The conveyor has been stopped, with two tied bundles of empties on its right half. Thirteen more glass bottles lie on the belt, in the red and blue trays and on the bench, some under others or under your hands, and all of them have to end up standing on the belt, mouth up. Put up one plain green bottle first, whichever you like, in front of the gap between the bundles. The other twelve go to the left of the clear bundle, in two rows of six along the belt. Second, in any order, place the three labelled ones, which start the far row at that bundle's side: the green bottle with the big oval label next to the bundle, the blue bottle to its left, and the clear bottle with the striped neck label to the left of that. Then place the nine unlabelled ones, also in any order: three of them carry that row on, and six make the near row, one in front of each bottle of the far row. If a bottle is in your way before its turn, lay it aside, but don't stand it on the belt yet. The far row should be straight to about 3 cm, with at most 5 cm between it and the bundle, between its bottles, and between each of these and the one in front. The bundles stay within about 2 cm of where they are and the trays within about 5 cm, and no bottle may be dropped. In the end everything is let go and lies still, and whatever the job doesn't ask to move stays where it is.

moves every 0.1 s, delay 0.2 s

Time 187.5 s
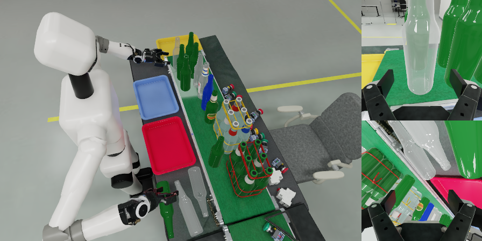C557 R493764326559565547420552529088e402720278 L490765543597518515484502599088e383718521

R478532481477485509500 L466471480503487494500e469486492
R487531488484489507500e527478489 L472472483503490496500
R495530492489493504500e530482491 L478478485502493499500
R498524495494496503500 L486484491502496500500
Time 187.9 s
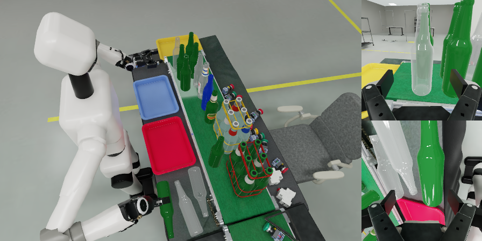C557 R482777317541586530411545491088e407710274 L476753536594501535465501594088e372714519

R500515498497498502500 L491490494501498500500
R503506500 L496495498
R502502500 L499498500
hold
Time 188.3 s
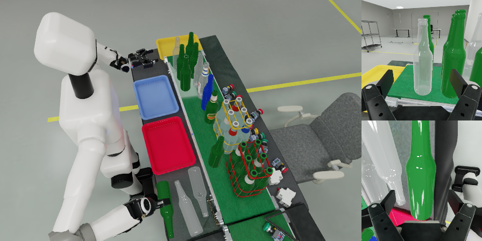C557 R481784316536590525410540483088e415706272 L471748533592500540460500592088e367710518

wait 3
R503506500
R505512500
R509520500
R512526501
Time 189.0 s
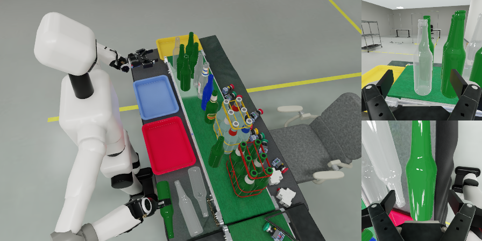C557 R482787316536590524410541483088e417706271 L471747533592500540460500592088e367710518

R513526502
R513523503
R511517503
R509512503
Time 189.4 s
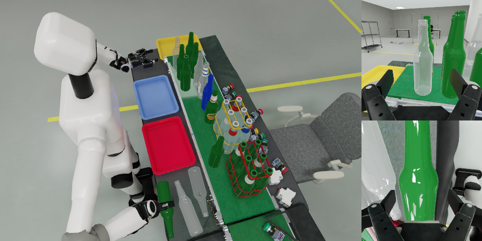C557 R485796315535590524410540483088e425709272 L471747533592500540460500592088e367710518

R504506502501499500460
R501501502501499500460
R500500500500500500460
R499500500500500500460
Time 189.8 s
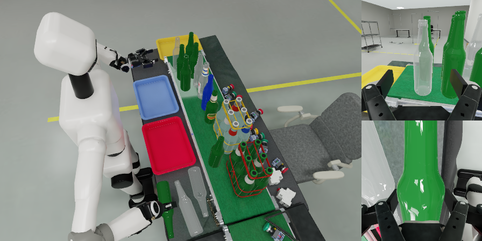C557 R489801316536590525410541482072e427715273 L471747533592500540460500592088e367710518

R499500500500500500460
R499500500500500501460
hold
hold
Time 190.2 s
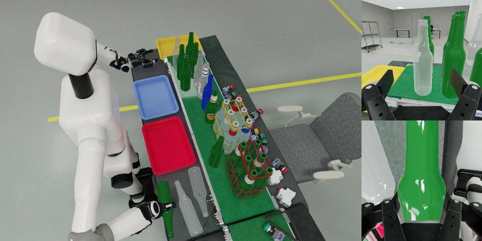C557 R489801316536590525410541482067e427715273 L471747533592500540460500592088e367710518

hold
hold
R500496500
R499491499
R500480505500501496490
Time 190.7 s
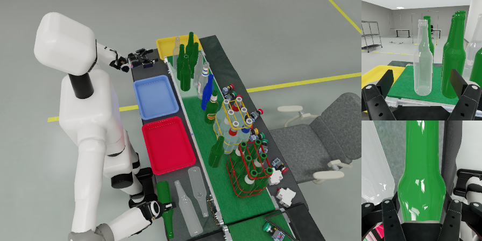C557 R489801316536590525410540482067e427715273 L471747533592500540460500592088e367710518

R501472511501501493490
R503469529503497488490
R507469540503493483490
R511470555505488480490
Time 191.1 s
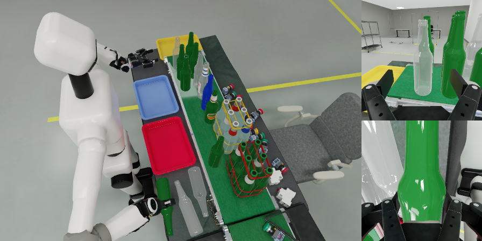C557 R489793319542587525413547483067e426710272 L471747533592500540460500592088e367710518

R514471563504485478490
R517471569504483476490
R518471571503482476490
R517473571502483477490
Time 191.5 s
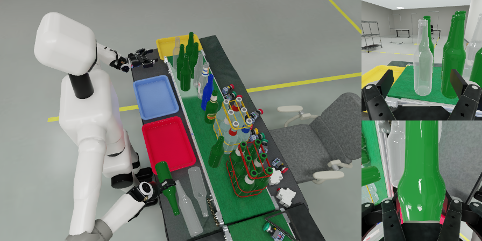C557 R493783337557575534430566472067e425715273 L471747533592500540460500592088e367710518

R518473572501483478490
R517474572500483478490
R518473572499483478490
R516475571497484479490
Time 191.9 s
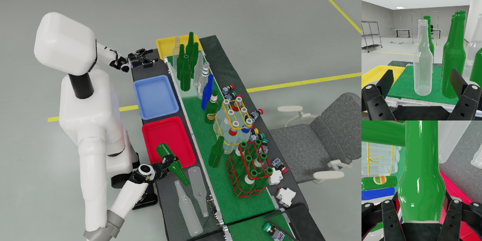C557 R499775364567555550463583458067e431735283 L471747533592500540460500592088e367710518

R516474571496485478490
R515475572495486478490
R515475572494486478490
R514475572493486478490
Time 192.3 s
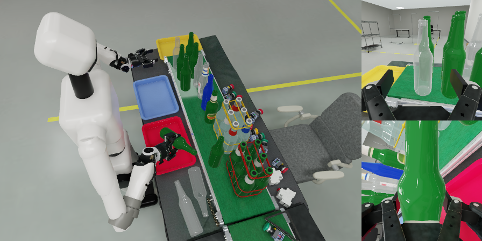C557 R506766392568538563500585448067e446749299 L471747533592500540460500592088e367710518

R514475571492487478490
R513475571491488477490
R513475571490489477490
R511478568489490478490
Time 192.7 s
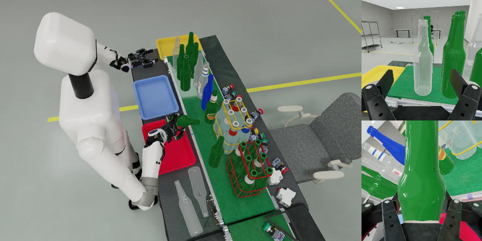C557 R512758424564526572539570440067e467750322 L471747533592500540460500592088e367710518

R510479565489490478490
R508483556490492480490e519480549
R507486548491493482490e511483543
R504492538493495487490
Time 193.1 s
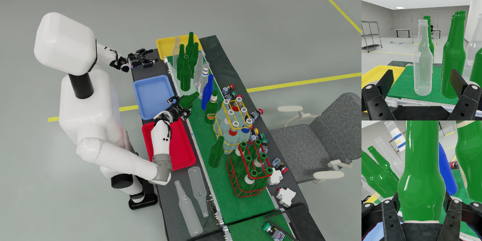C557 R517753447561521576562547437067e481743342 L471747533592500540460500592088e367710518

R504493531495496489490
R502494521497497493490
R501495513498498495490
R501495507499499497490
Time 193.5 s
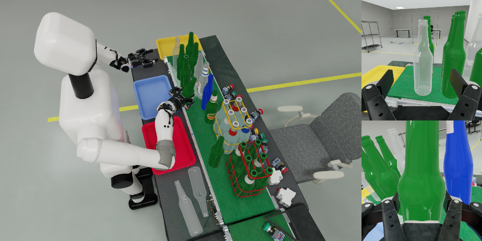C557 R519750463559519579574525438067e484737357 L471747533592500540460500592088e367710518

R500496504
R500496502
R500497501
R499496501
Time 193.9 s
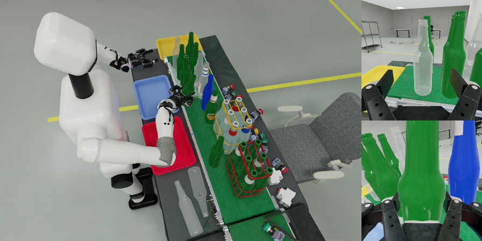C557 R520750465559519579576522438067e485735359 L471747533592500540460500592088e367710518

R499497501
R499498501
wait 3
R501499504499499498490
R502500508498499497490
R503502517496499494490
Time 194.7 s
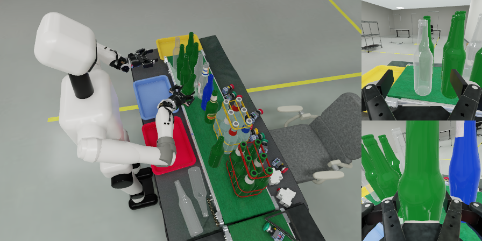C557 R520749466558518579576521439067e485735360 L471747533592500540460500592088e367710518

R503503524494498492490
R503508529493497491490
R505513530493497490490
R505518521495498493490
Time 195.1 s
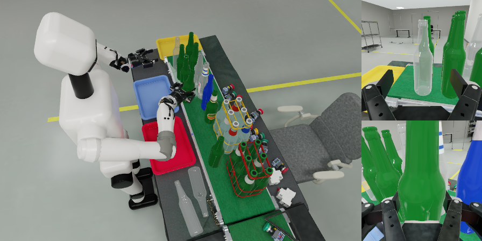C557 R521750472558518579578513439067e485733365 L471747533592500540460500592088e367710518

R504520513497499496490
R503518504
R501514501
R501507500
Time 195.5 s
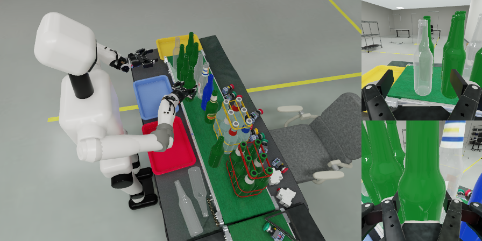C557 R523755481558517580581500442067e481731376 L471747533592500540460500592088e367710518

R500506499
R500506498
R500506498
R500506498
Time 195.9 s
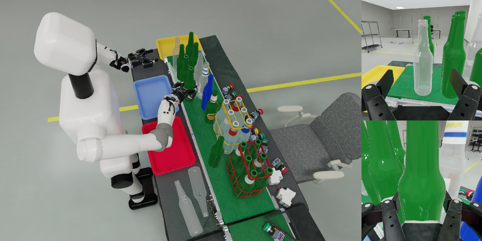C557 R523757481558516580581499442067e480732377 L471747533592500540460500592088e367710518

R500506498
R500505498
R500505498
R500506498499501501515
R500505498499500501515
R500505498499500501513
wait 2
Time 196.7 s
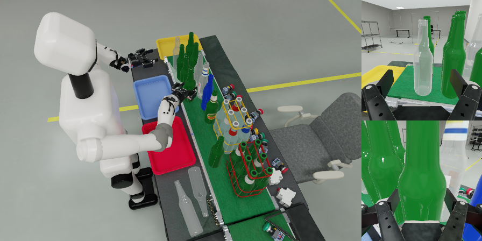C557 R523759481558517580581500442078e480732377 L471747533592500540460500592088e367710518

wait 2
R497500495
R494501490
R486498479
R479494470500500501500
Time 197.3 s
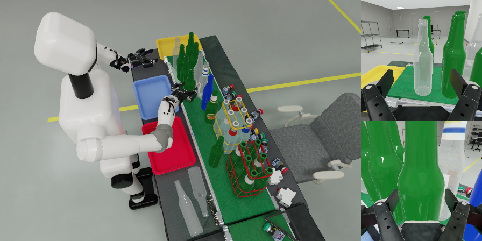C557 R522759480558517580581500441080e481733374 L471747533592500540460500592088e367710518

R479494457495497500509
R482496448490494497509
R491499437482491494506
R494503431476489494500e523465437
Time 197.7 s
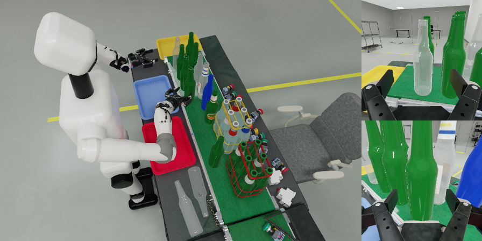C557 R514757466555522580583497444085e486732360 L471747533592500540460500592088e367710518

R501503427474489492500e517459438
R501506427473490493500
R504505427472491493500
R504504428472491493500
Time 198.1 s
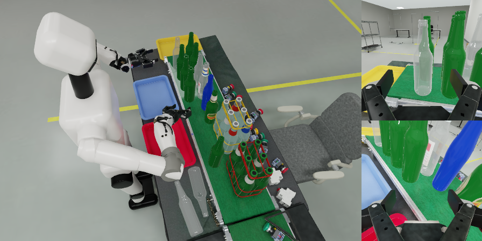C557 R510760438545546576589474463088e494718337 L471747533592500540460500592088e367710518

R505504427473492494500
R505504427473493496500e488467456
R505503427473494497500e484473458
R504503428475494499500
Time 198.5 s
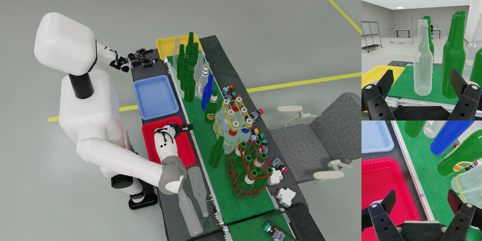C557 R510764412541568561590459486088e495700321 L471747533592500540460500592088e367710518

R504503428475494500500
R505503427475495500500
R504502428477496501500
R504503428477497503500e477493471
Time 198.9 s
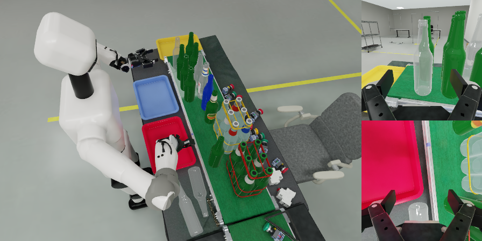C557 R511767378536589530590459514088e486689304 L471747533592500540460500592088e367710518

R504504427477498503500e477498473
R504505428479499503500
R502508430480500504500
R503511432481501503500
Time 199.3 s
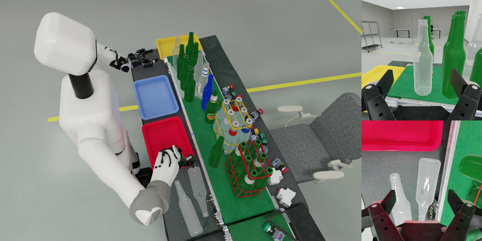C557 R511769352531595504591470530088e479686294 L471747533592500540460500592088e367710518

R502516441486501502500
R501519449489502502500
R499523463494502502500
R499524475497501501500
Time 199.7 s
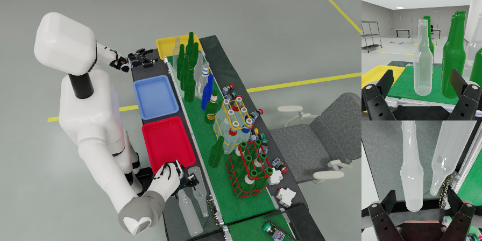C557 R512774322526594477592483536088e472686288 L471747533592500540460500592088e367710518

R499519485
R499514493
R500507498
R500502499
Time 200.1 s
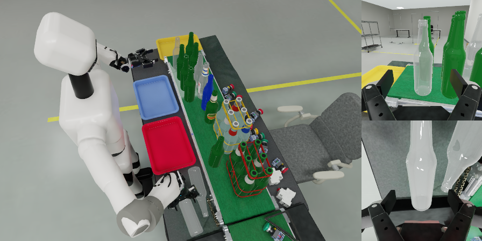C557 R511782313524593473593486535088e471689287 L471747533592500540460500592088e367710518

hold
hold
R501507501
R502513501
R502523501
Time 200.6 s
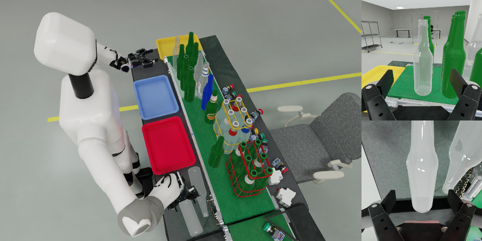C557 R511784313524593472593486535088e471690287 L471747533592500540460500592088e367710518

R503529501
R502531501
R502529501
R501522501
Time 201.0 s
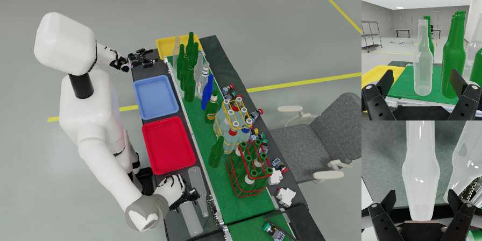C557 R513793313525593473593486535088e476694291 L471747533592500540460500592088e367710518

R500516501
R500508501500500500460
R500503501500500499460
R501500501500500499460
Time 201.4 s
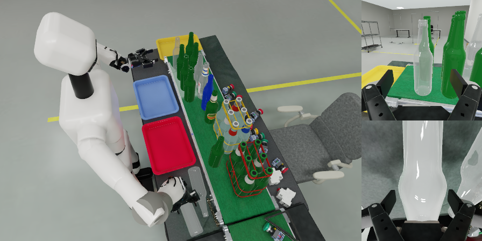C557 R514801313524593472593486535083e479698294 L471747533592500540460500592088e367710518

R500500500500500500460
R500500500501500500460
R500500501501500500460
hold
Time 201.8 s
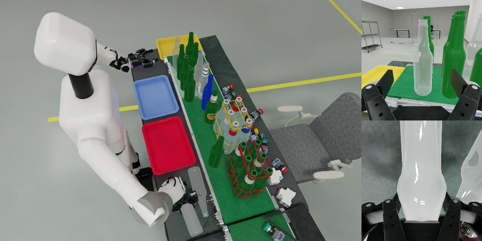C557 R514801313525593472593486535065e479699295 L471747533592500540460500592088e367710518

hold
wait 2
R500494500
R500489500
R500474503501501499490
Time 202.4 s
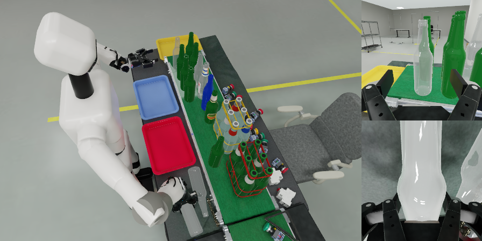C557 R513801314525593473593486535065e479698294 L471747533592500540460500592088e367710518

R500463506502502497490
R503459522507502495490
R504459536511503494490
R506460553515503493490
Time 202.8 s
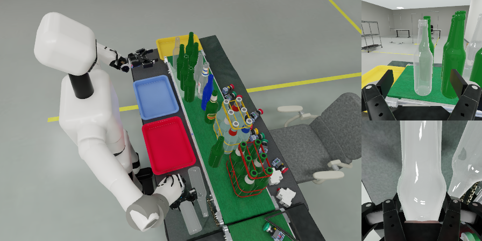C557 R512791316525593475593484533065e476693291 L471747533592500540460500592088e367710518

R508461562517503492490
R509465568519502493490
R509468570521502494490e510503510
R508471572522502494490e513507512
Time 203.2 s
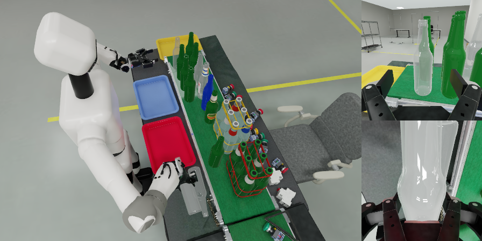C557 R514776337533594494592469523065e475689290 L471747533592500540460500592088e367710518

R505475572523503496490
R505478573524503498490
R506479574524503498490
R506482574525504499490
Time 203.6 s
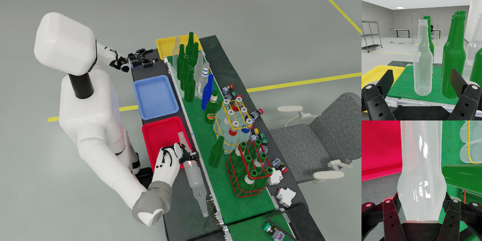C557 R518764367540589523591458506065e481691296 L471747533592500540460500592088e367710518

R506483574525505500490e519525531
R506484574525506502490e518531534
R504485575526507504490
R503488573525507504490
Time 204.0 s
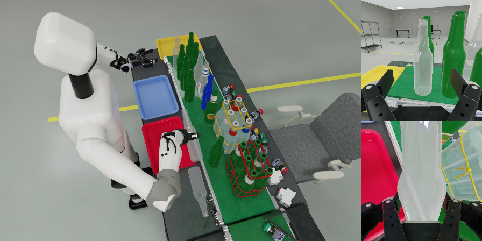C557 R521757397544575549589458484065e489698308 L471747533592500540460500592088e367710518

R503489571524507505490
R503493562521507505490
R503494554518507504490e500535539
R502497542514506504490e497530532
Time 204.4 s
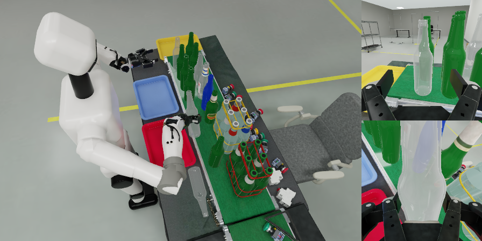C557 R523752422546559566589471464065e494709323 L471747533592500540460500592088e367710518

R501497535512505504490
R501498522508503502490
R500498515505502501490
R501499507
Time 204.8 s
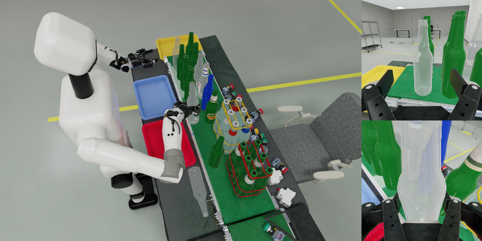C557 R525751441550546574586486451065e494721337 L471747533591500540460500591088e367710518

R501497503
R501497501
R501497500
R501497500
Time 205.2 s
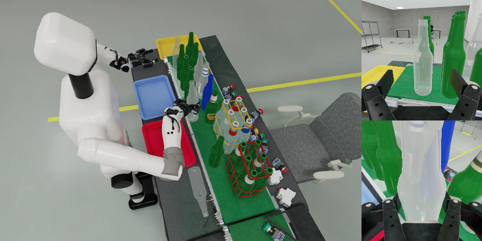C557 R525751444550544574585488449065e493723340 L471747533591500540460500591088e367710518

R501497500
R501498501
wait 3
R501499504502500500490
R501499508503501501490
R500502518505502502490
R501504526507504503490
R501510528508504504490
